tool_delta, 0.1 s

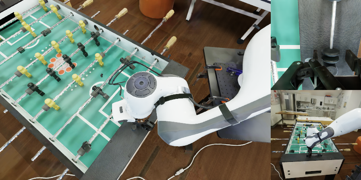R 12 621 150, 0 100 -1, 82 0 -57, 54. Camera 763, 0 89 45, 100 0 0

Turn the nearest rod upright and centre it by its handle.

R525497452500501507503
